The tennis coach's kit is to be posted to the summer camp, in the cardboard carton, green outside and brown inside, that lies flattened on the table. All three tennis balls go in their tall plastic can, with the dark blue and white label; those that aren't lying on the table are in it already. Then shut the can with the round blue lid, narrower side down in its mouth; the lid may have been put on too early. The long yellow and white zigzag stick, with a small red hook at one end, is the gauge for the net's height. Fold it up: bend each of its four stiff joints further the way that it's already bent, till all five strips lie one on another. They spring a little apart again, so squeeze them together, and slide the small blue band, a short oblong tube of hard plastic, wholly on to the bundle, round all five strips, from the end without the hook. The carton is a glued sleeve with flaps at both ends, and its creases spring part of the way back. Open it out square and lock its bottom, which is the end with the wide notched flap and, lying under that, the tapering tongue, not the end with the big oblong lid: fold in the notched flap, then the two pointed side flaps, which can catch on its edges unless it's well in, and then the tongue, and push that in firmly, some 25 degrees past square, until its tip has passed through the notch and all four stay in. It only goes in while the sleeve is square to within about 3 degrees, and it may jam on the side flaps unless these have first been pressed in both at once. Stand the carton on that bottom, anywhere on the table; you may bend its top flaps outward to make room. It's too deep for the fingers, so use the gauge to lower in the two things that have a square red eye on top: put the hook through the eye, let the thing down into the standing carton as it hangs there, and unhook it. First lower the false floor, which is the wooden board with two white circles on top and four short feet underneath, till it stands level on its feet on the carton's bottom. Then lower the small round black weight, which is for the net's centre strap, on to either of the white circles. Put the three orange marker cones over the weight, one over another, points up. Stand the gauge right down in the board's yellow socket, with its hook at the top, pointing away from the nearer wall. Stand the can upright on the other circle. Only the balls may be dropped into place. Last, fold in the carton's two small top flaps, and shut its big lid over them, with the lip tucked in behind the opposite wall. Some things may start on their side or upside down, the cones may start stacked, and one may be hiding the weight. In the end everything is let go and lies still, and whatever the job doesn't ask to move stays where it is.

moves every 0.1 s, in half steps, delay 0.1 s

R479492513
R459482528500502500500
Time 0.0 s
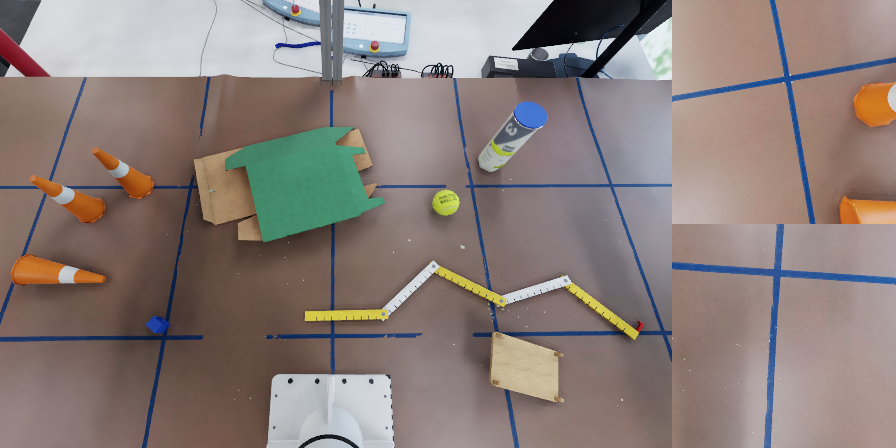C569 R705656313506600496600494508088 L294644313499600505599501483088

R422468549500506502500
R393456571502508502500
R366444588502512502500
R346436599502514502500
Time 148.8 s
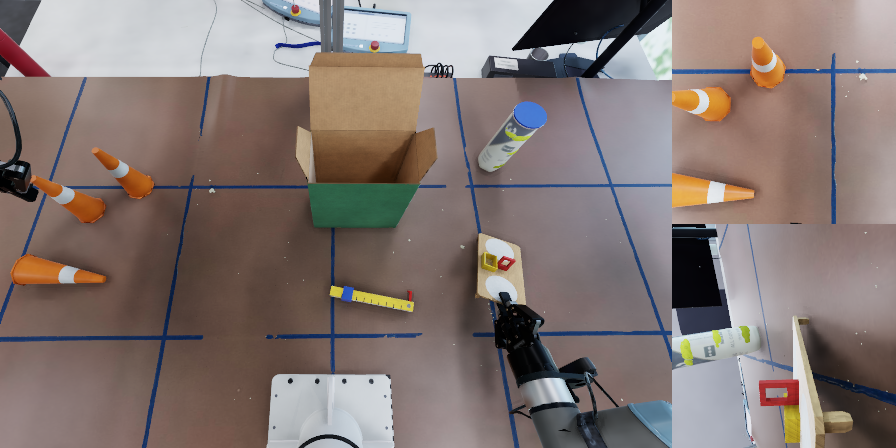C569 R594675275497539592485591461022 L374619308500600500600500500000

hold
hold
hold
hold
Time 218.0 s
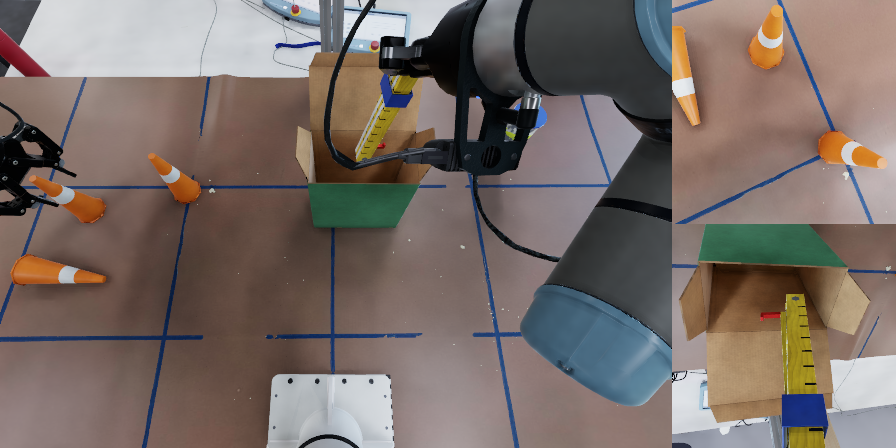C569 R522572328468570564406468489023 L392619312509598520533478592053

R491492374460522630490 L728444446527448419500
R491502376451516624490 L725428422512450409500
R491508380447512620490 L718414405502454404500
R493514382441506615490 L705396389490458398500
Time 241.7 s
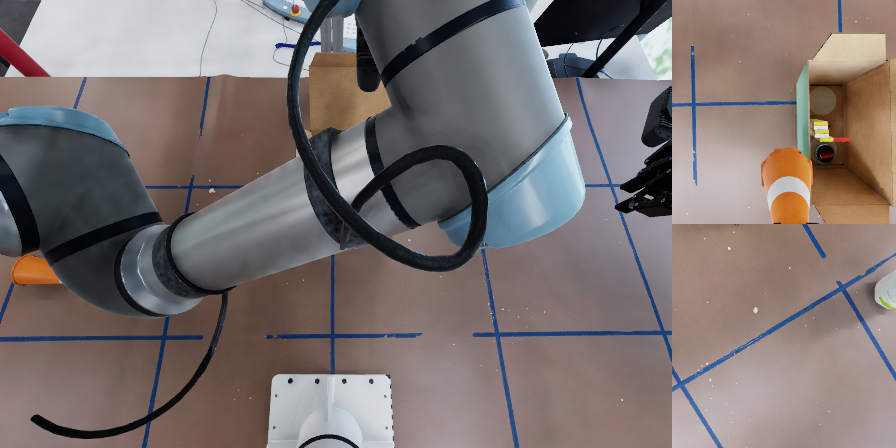C569 R625621308500600500550500587041 L530591318499600500501500600022

L505502628
L501502618
L499502610
L499500580
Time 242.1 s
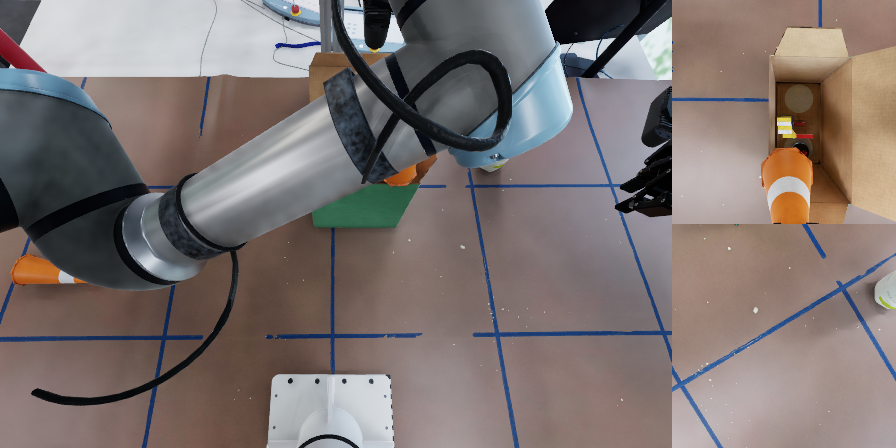C569 R625621308500600500550500587041 L531593333499600501500499600022

L498498552
L499496530
L499494516
L500492508
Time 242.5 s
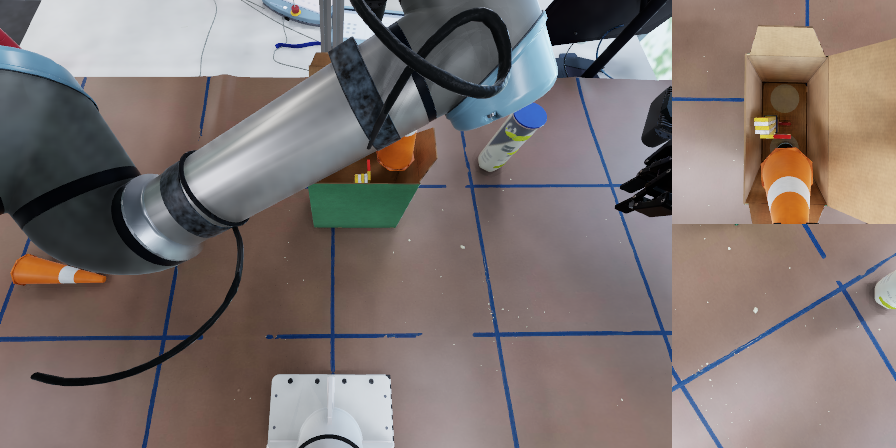C569 R625621308500600500550500587041 L531593339499600501500499600022

L500492504
L500492502
L500492502
L500492502
L500492502
L500492502
L500492502
L498494502
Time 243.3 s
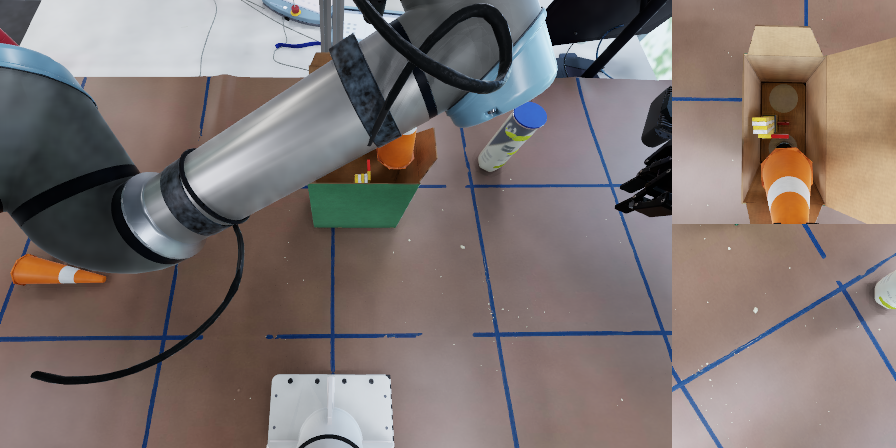C569 R625621308500600500550500587041 L531593339499600501500499600022

L498496502
L498496500
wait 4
L502518500500502500490
L502536500
L502570500
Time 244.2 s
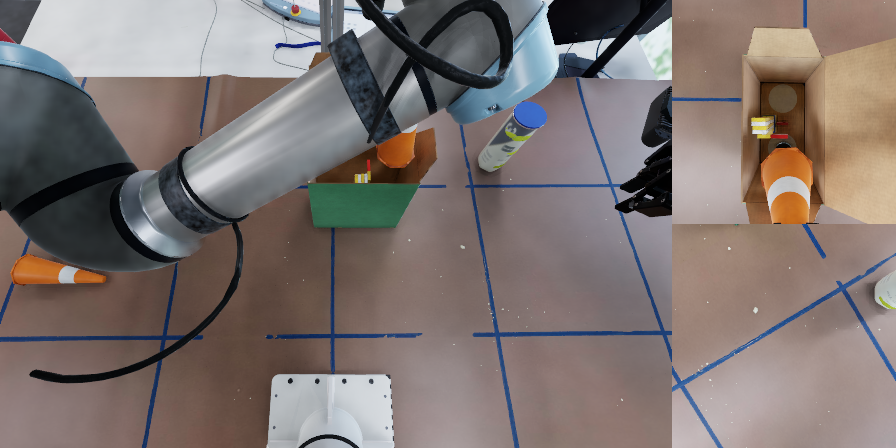C569 R625621308500600500550500587041 L531592339500600501500499600022

L502602498498502502490
L500626498
L500642496
L500652496
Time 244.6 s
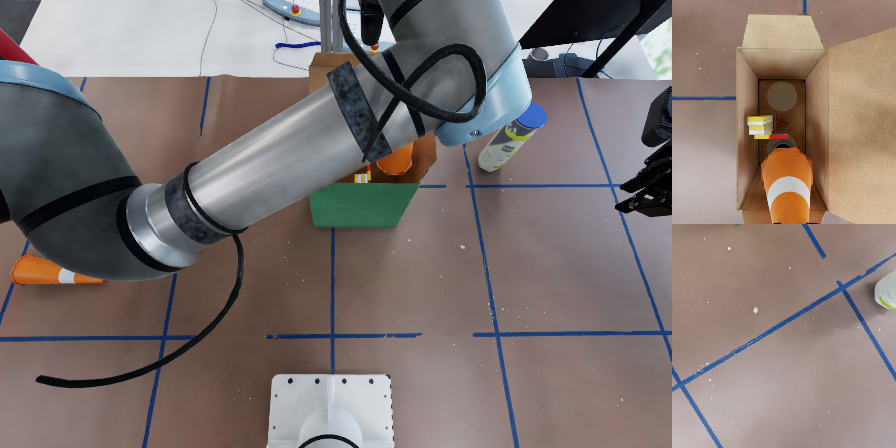C569 R625621308500600500550500587041 L532602339500600501501499600022

L500656496
L502656496
L500656496
L500648494
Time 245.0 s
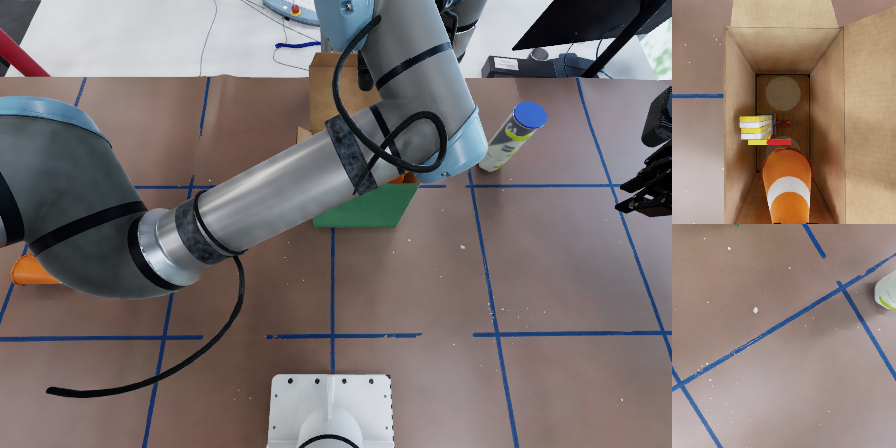C569 R625621308500600500550500587041 L532619339499600501501499600022

L500640494
L500630494
L500622496
L500606496
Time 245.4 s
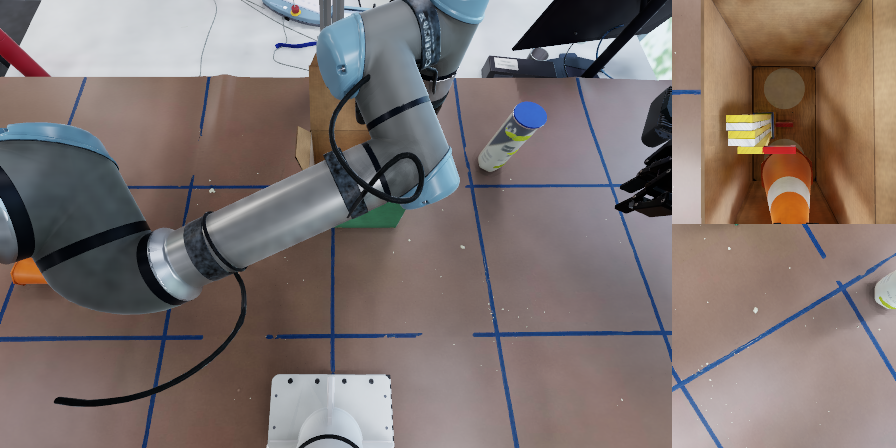C569 R625621308500600500550500587041 L532635339499600501501499600022

L498592496
L498576496
L496564496
L496546498
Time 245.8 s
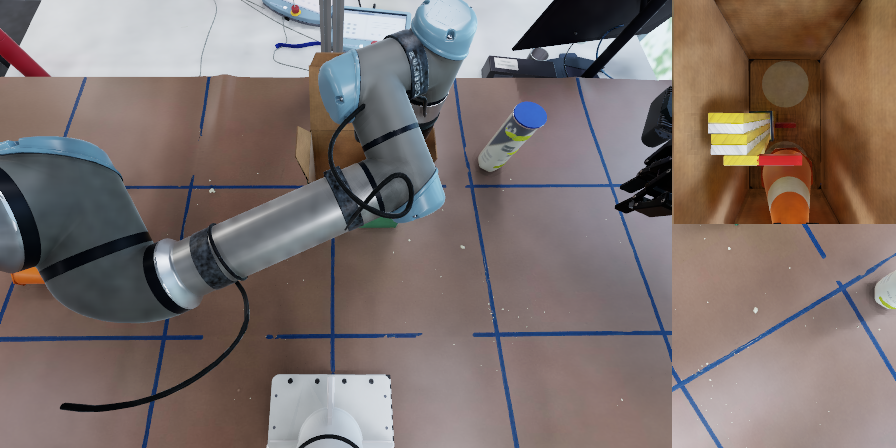C569 R625621308500600500550500587041 L533646339499600501501499600022

L496534498
L496522498
L496516498
L498512496500500500514
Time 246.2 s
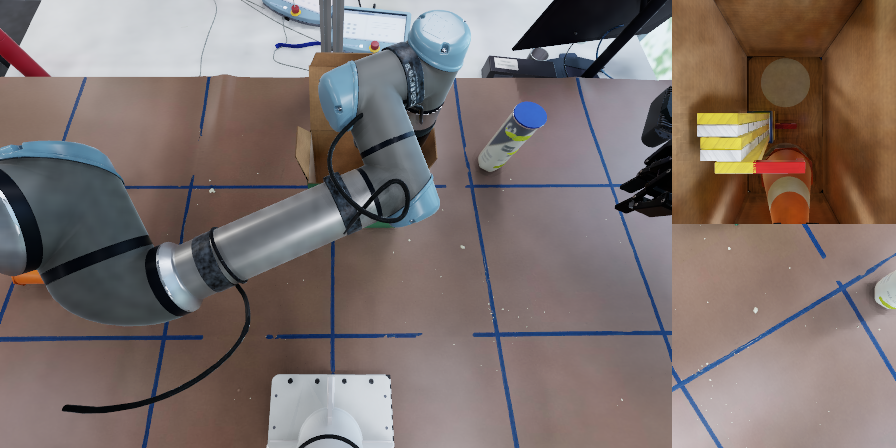C569 R625621308500600500550500587041 L533649339499600501501499600022

L498512496500500500510
L498510496500500500510
L498508496500500500510
L498508498500500500506
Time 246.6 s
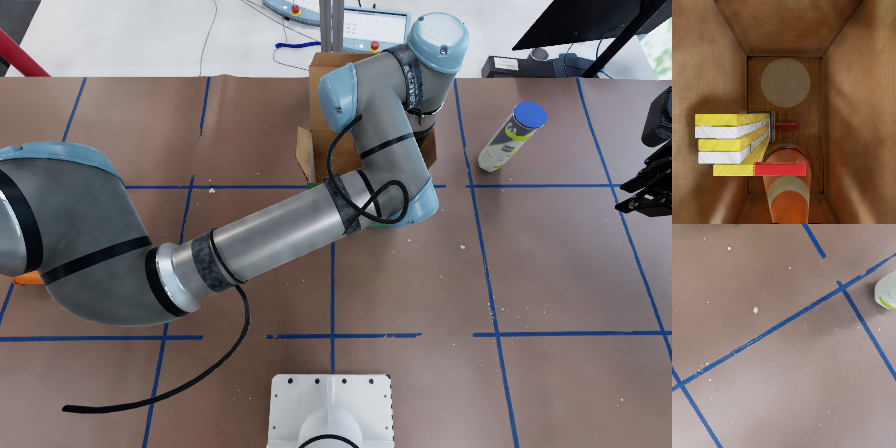C569 R625621308500600500550500587041 L532649339499600501501499600029

L498508498
L498508498
L498508498
L498508498
L498508498
L498506498
L498506498
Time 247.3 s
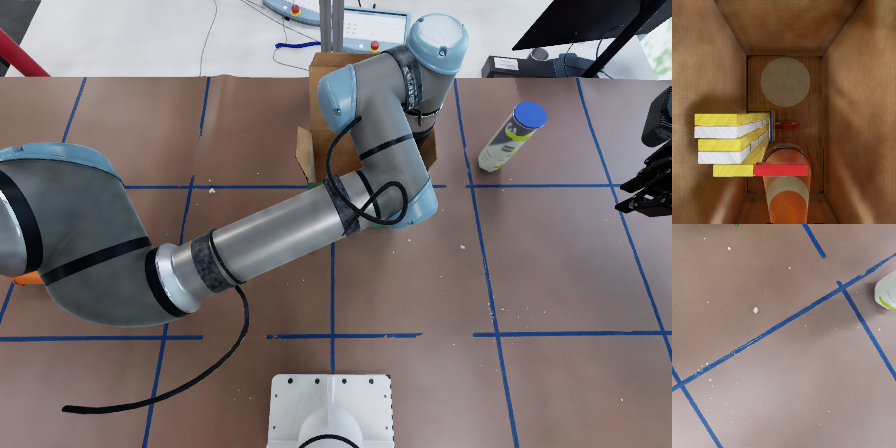C569 R625621308500600500550500587041 L532650339500600501501499600032

L498476498
L498448498
L498412498
L500382502
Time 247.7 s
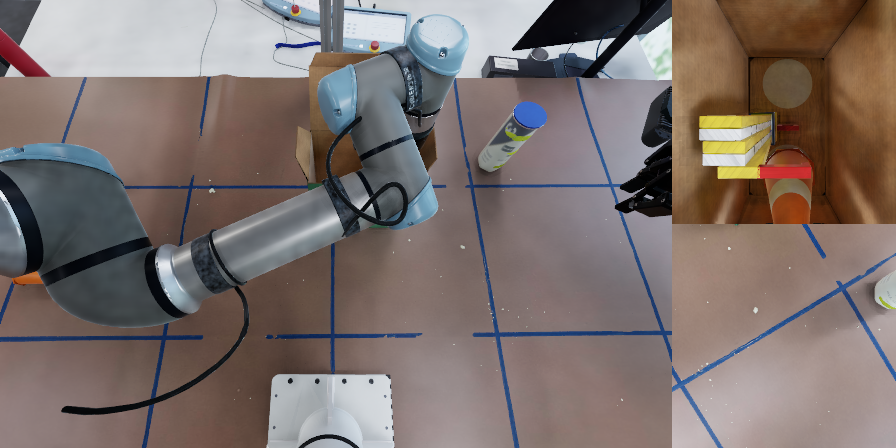C569 R625621308500600500550500587041 L532648338499600500501500600032

L503364484492508494515
L507356466483514487515
L470350443469528473515
L433344427456540462515
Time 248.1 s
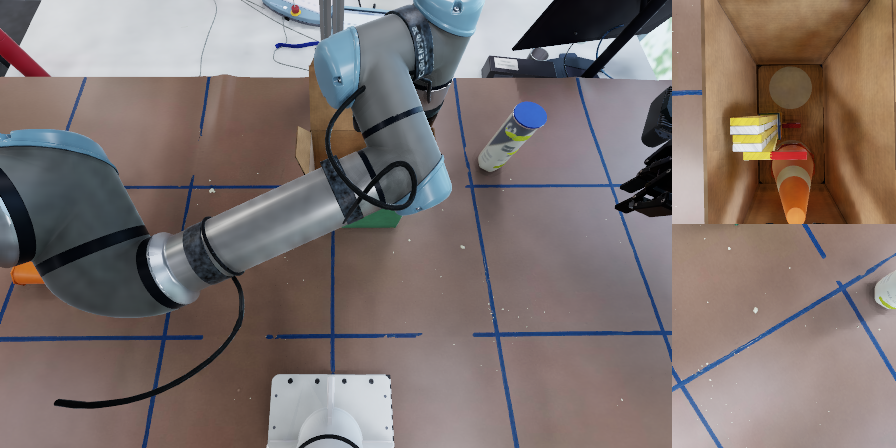C569 R625621308500600500550500587041 L532635336501600497503503600037

L374362447458538460500
L325382471460534462500
L290408501471522467500
L269430524481512475500
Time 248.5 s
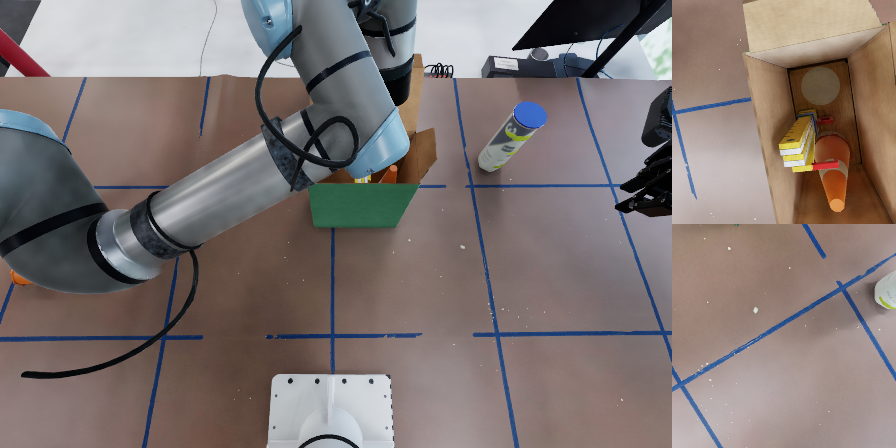C569 R625621308500600500550500587041 L516617330515596477522520596047

L257452538487504481500
L252466547493498486500
L248478549498492490500
L246486549500488494500
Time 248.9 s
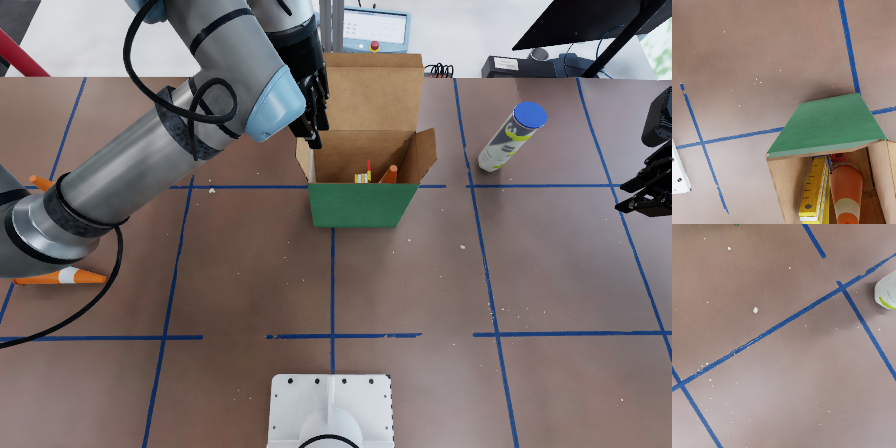C569 R625621308500600500550500587041 L487612335522593472525523594047

L244494545504486498500
L244500541504484500500
L241506535506482502500
L241510529506480504500
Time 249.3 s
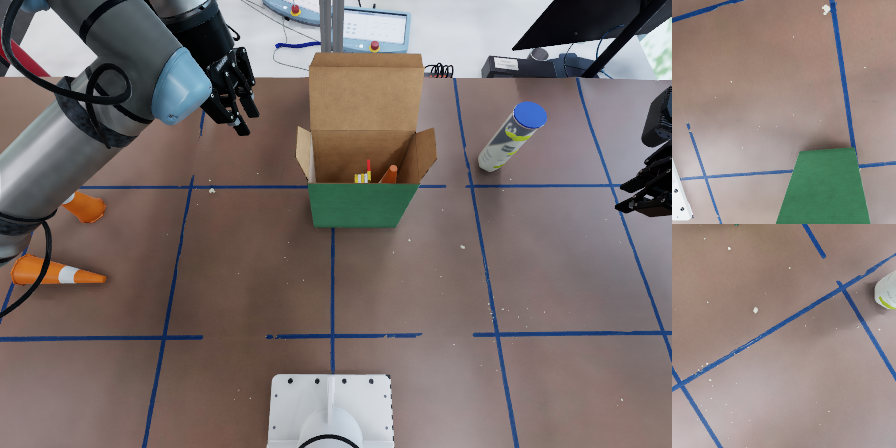C569 R625621308500600500550500587041 L460612340524593473520522596047

L241516521508478506500
L242520513508476508500
L242526505508476510500
L242530499509476512500
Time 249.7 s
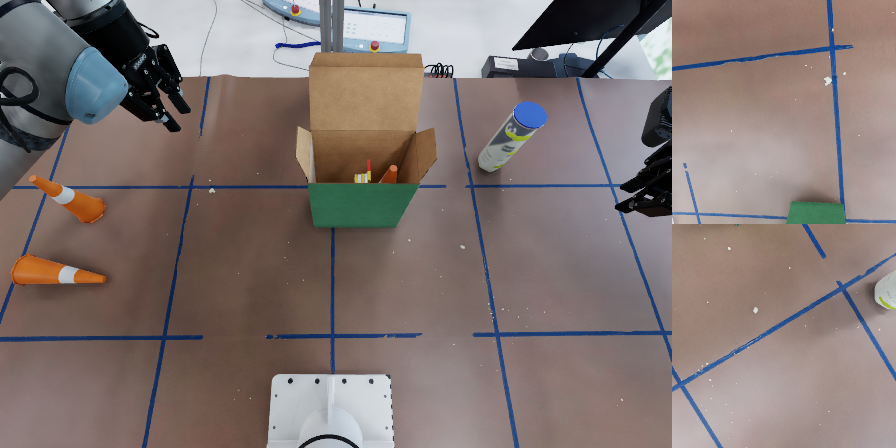C569 R625621308500600500550500587041 L429615343524595478511520597047

L243536493509476516500
L243542487509476516500
L245550481511474520500
L247556475511474520500
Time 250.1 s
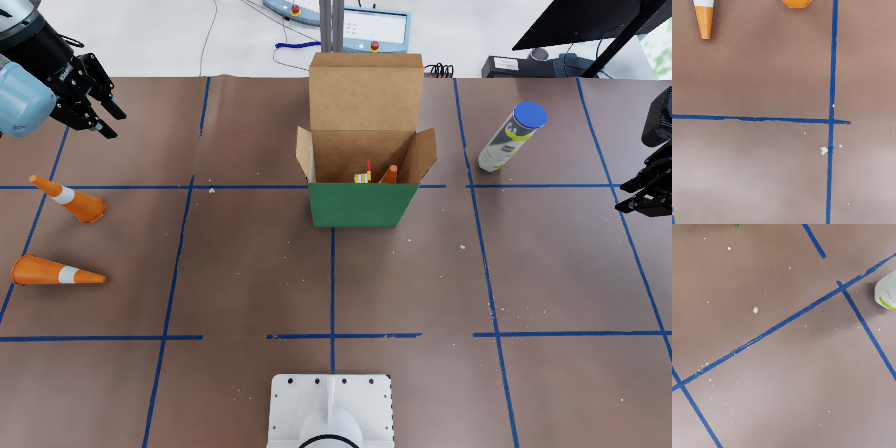C569 R625621308500600500550500587041 L393621342520597484498516599047

L251566471513474521500
L254574466513474523500
L264584466515474525500
L272590466515474525500
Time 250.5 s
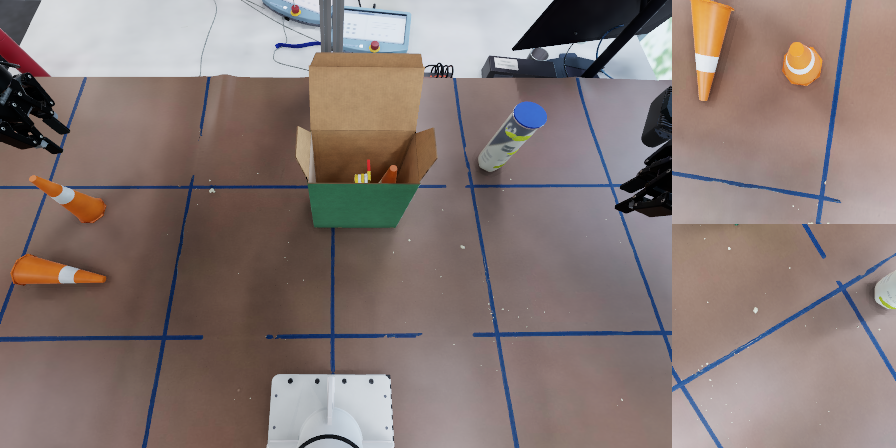C569 R625621308500600500550500587041 L363629339512599491486511598047

L303588470517476523500
L327586475517480521500
L379582483513486515500
L423578489508492510500
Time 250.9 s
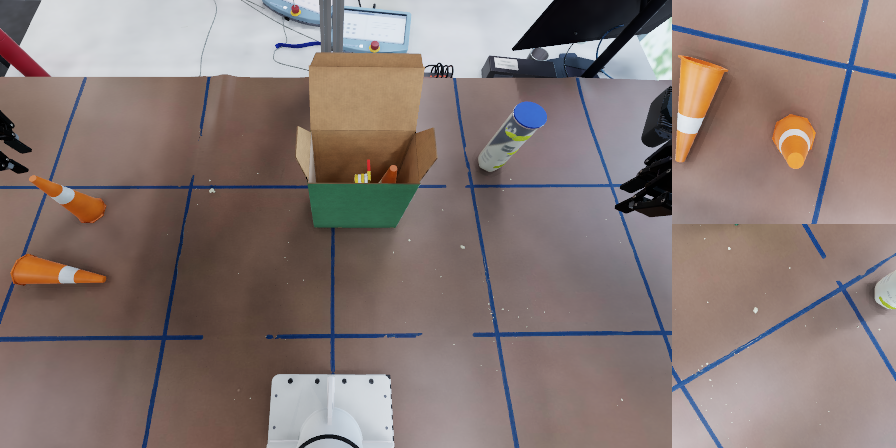C569 R625621308500600500550500587041 L340640335502600498476502597047

L458558496504496506500
L480538497
L492520500
L496508500
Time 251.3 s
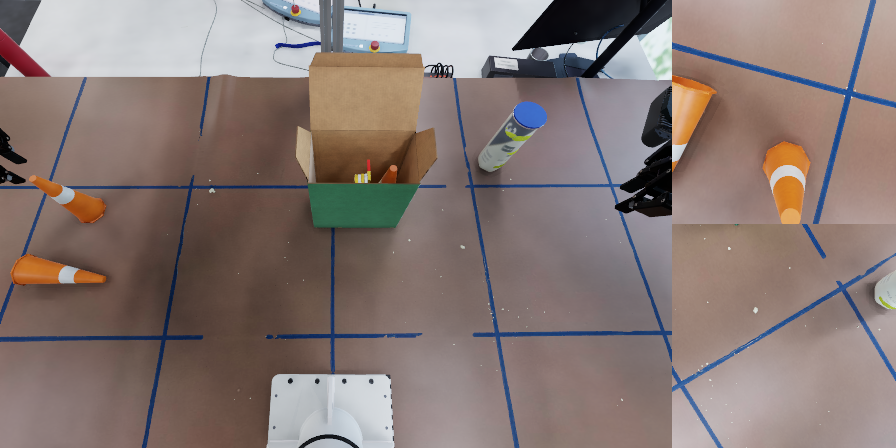C569 R625621308500600500550500587041 L335647335500600500474500597047

hold
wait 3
L502516500
L502534500
L502548500
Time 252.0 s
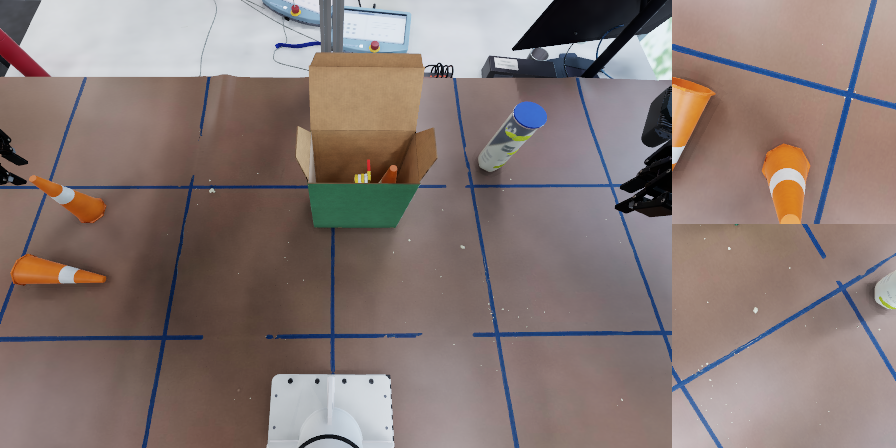C569 R625621308500600500550500587041 L335648335500600500474500597047

L502556500
L502552500
L500546500
L500532500
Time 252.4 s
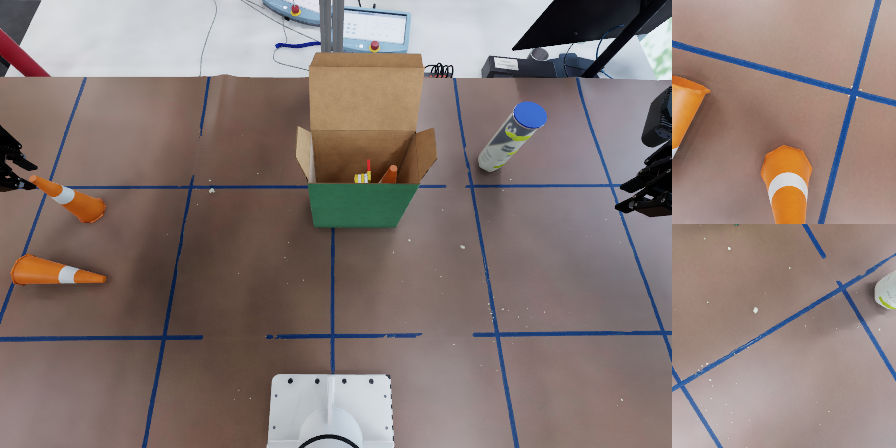C569 R625621308500600500550500587041 L335655335500600500474500597047

L500520500
L500512500
L500506500
L500504500500498500460
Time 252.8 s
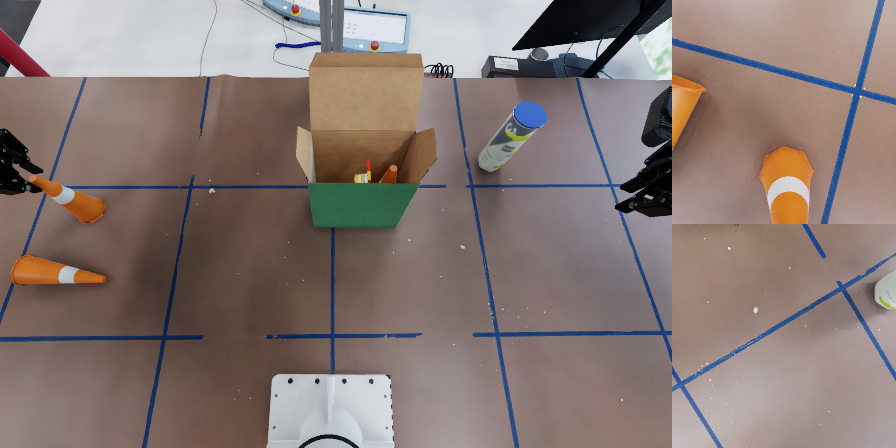C569 R625621308500600500550500587041 L335657335500600500474500597047

L500502500500498500460
L500500500500500500460
hold
L500498500500500500468
